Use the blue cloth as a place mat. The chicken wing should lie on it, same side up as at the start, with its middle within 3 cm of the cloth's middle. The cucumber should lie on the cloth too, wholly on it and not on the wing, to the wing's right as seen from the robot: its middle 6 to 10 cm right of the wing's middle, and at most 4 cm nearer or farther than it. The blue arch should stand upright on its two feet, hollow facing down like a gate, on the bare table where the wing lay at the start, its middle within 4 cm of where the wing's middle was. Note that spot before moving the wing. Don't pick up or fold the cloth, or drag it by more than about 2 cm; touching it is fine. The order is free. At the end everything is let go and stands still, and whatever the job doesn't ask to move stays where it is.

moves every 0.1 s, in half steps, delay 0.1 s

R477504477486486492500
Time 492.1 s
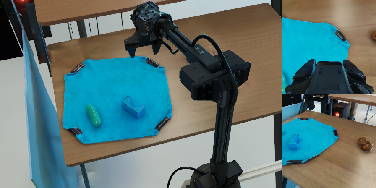C552 R499653404498598522402503479052

R453510454471470486500
R437508443465460484500
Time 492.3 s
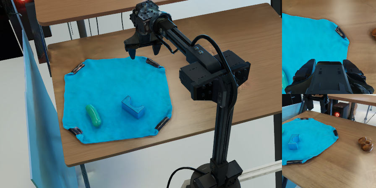C552 R498652401501599516403505475052

R430514437464456482500
R436526439463458484500
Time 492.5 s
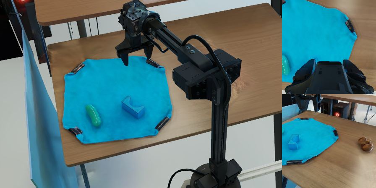C552 R493653396506600505408508461052

R444540441463458484500
R464562451464458480500
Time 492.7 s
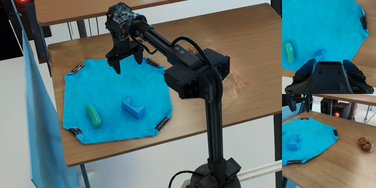C552 R488655390512599494415507448052

R480574461465456478500
R493572471468464481500
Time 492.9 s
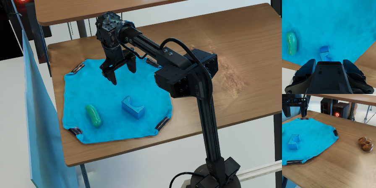C552 R485661386520597484424505435052

R500566479471470484500
R501538488482482489500
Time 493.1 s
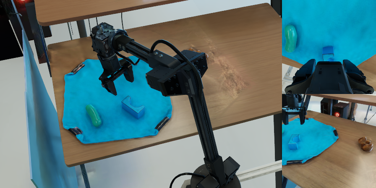C552 R485667384528593476433501426052

R498516493495494495500
R497504497
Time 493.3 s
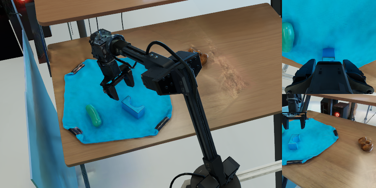C552 R485671383532591473436500424052

R495502496
R495502496
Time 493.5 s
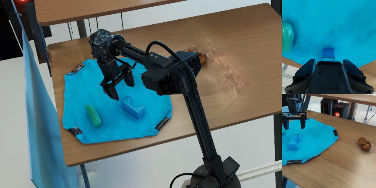C552 R485671383532591473436500423052

R495502496
R497502497
hold
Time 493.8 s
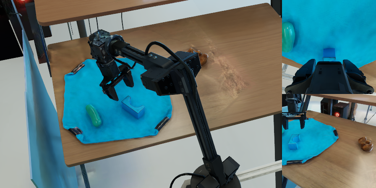C552 R485671383532591473436500423052

hold
hold
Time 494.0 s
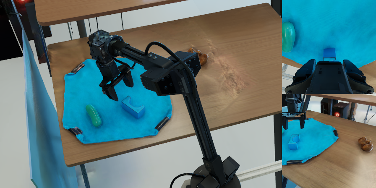C552 R485671383533591474437500423052

R511524497498502499500
R524548494
R525548490
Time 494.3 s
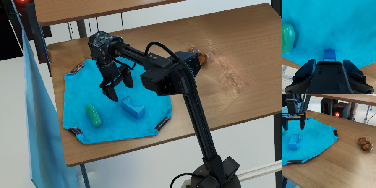C552 R485671383532591474437500423052

R521536491
R518522497
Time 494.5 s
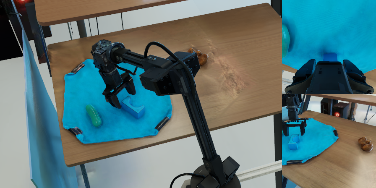C552 R486678381533591474437500422052

R513516497
R512510501500504500460
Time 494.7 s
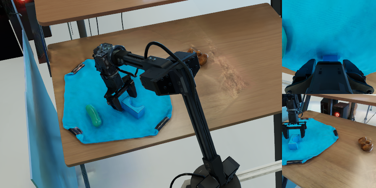C552 R487679380533591474437500422052

R510504503500504500460
R509502505500504500462
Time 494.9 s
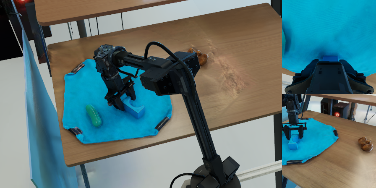C552 R487680380533591474438500422038

R507502504500504500471
R507502504500504500471
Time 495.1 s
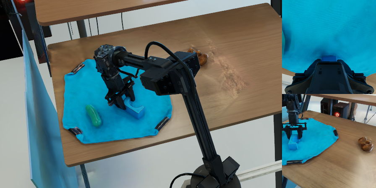C552 R487680380533591474437500422029

R507502504500504500471
R506502502
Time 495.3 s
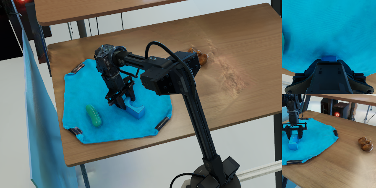C552 R488680380533591474437500422029

hold
hold
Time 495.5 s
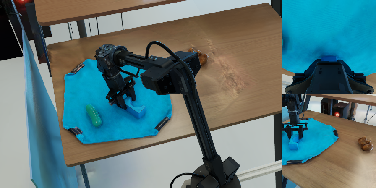C552 R488680380533591473437500423029

hold
R499468502509502513490
R499438504520502526490
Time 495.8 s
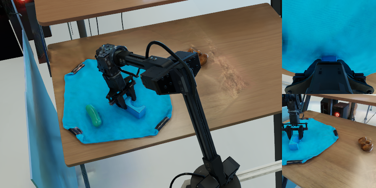C552 R488680380532591474437500423029

R517424513531502538490
R532418521541502547490
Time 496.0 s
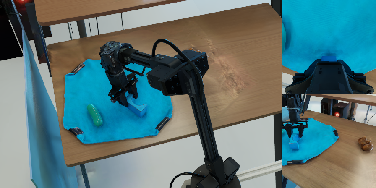C552 R489676381524595481436500423029

R555436527544506545490
R566450533542506545490
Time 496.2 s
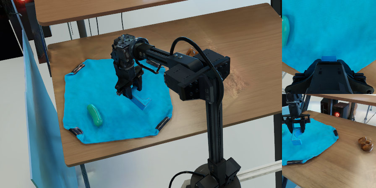C552 R493670384508600495436501423029

R573466535542506545490
R579476538542508545490
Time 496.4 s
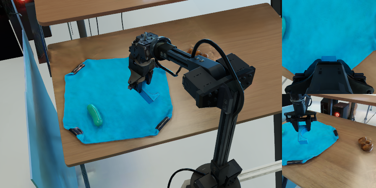C552 R499666387491599509436501423029

R577482536538510542490
R579486536537512539490
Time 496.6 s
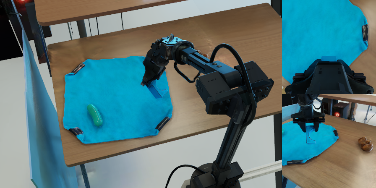C552 R504665389479596519437502423029

R572494532532510536490
R569500527527510530490
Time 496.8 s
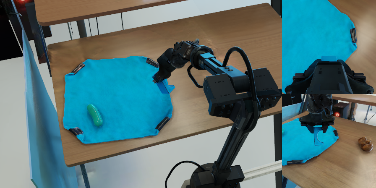C552 R511664394462586534435502424029

R565500526526510532490
R563504526526508534490
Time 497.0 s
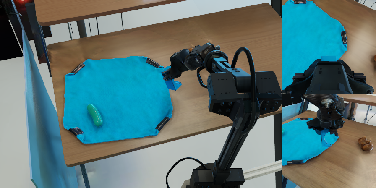C552 R516664396455579541434502425029

R569512527529506539490
R573518530531508544490
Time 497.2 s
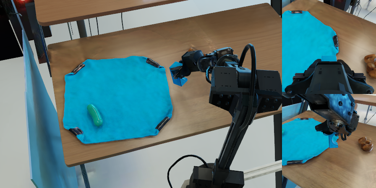C552 R523663400445564553433504425029

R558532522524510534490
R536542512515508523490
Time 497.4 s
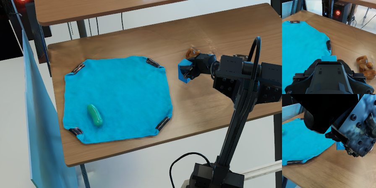C552 R529665402438550560432503427027

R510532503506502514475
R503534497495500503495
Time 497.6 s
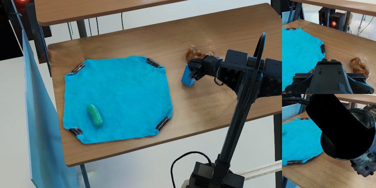C552 R531664404435538566430504428003

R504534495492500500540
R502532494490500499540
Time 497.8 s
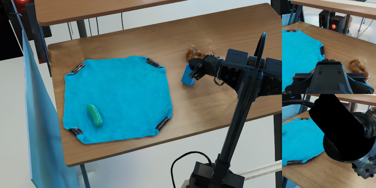C552 R531664405434536566431505428005

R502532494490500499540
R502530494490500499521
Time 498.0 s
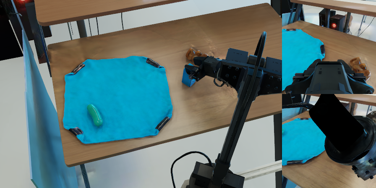C552 R531665405434537566431504428031

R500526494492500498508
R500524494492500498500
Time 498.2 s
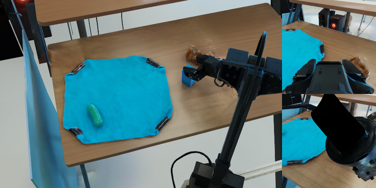C552 R532665405435537566430503429050

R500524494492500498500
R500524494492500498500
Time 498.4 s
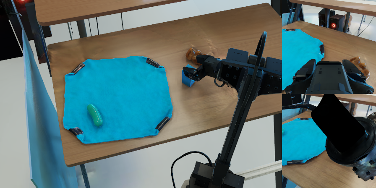C552 R532665405435537566430503429051

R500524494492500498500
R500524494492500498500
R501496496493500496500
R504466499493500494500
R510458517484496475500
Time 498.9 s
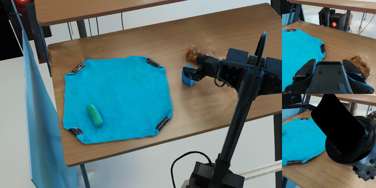C552 R532666404435540564430500429051

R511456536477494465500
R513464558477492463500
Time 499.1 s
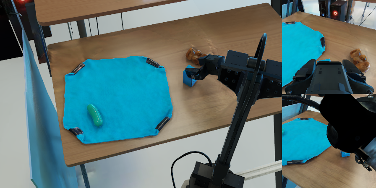C552 R535665405440554558429498429051

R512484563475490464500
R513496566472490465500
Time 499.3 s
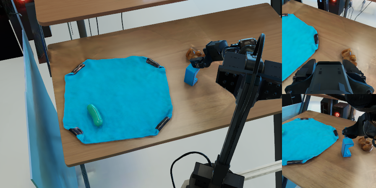C552 R537662408445565553430500429051

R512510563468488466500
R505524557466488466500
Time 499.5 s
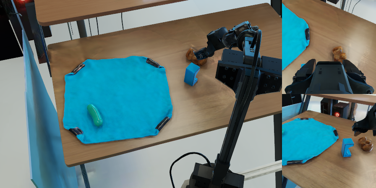C552 R542662416457579543431502428051

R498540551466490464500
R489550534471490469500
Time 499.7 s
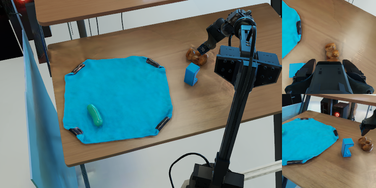C552 R544663420465587535432502427051

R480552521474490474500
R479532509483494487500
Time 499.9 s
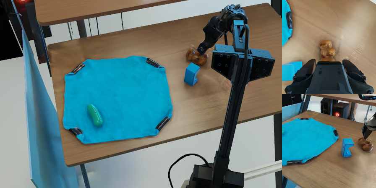C552 R545669424478595522434502425051

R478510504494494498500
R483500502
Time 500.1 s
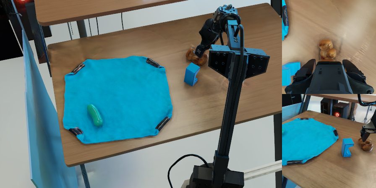C552 R544672425481597517435501424051

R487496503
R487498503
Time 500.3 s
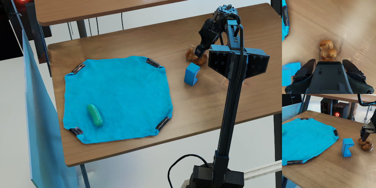C552 R544672425481597517435501424051

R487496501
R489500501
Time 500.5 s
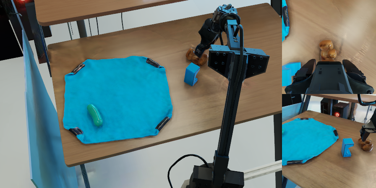C552 R544672425480597517435500424051

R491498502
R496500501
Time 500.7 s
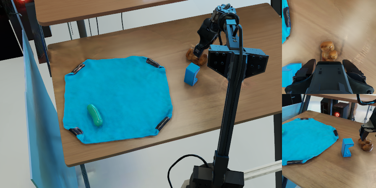C552 R543672425480597517436500423051

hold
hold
